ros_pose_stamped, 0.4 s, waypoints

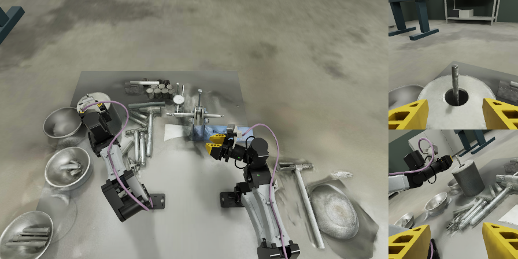R 160 -69 287, 41 91 -2, 81 -38 -45, 50. L 342 433 285, 87 49 -8, 49 -87 -1, 49. Camera -193 20 969, 52 -3 -85, -3 -100 2
right_pose: {position: {x: 0.1604, y: -0.0691, z: 0.2874}, orientation: {x: -0.673, y: -0.238, z: -0.485, w: 0.505}}
right_gripper: {position: 0.0504}
left_pose: {position: {x: 0.3422, y: 0.4333, z: 0.2848}, orientation: {x: -0.711, y: -0.184, z: -0.656, w: 0.175}}
left_gripper: {position: 0.0493}

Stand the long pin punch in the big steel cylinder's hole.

finished: true
